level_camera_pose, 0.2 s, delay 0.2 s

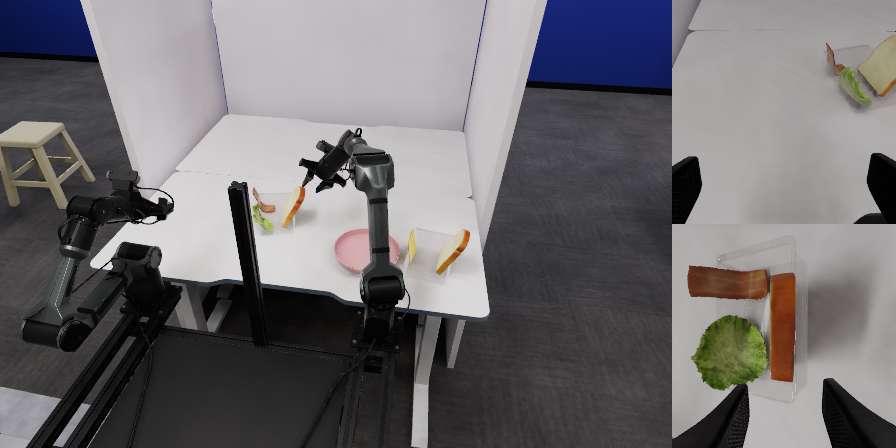R -78 748 1227, -55 79 26, 83 55 10, 43. L -478 643 956, 17 52 84, 98 -2 -19, 100. Camera 912, 0 59 81, 100 0 0
R480687557445579526583555510043 L380661489517552584598498481100

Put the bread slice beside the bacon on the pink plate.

R478688560443578526582556512042
